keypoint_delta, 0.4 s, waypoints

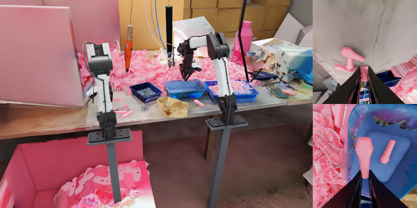R 191 634 1434, -5 99 15, 41 16 -90, 17. L -265 655 1185, 21 96 18, -27 -12 95, 17. Camera 727, 0 50 87, 100 0 0

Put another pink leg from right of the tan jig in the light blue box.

R498507522507504483484497511 L500500500505502484495498516
